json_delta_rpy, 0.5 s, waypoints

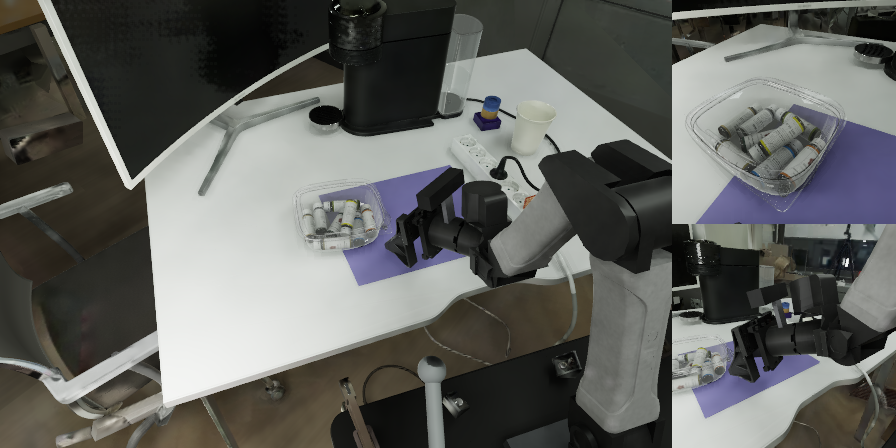R 448 65 61, 82 45 -35, 48 -88 -1, 73. Camera -59 345 719, 65 -19 -74, -29 -96 -1

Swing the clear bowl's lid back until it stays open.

{"arm": {"position": {"x": 5.3, "y": 10.2, "z": -3.7}, "rotation": {"roll": 0.2, "pitch": 0.8, "yaw": -0.2}}}
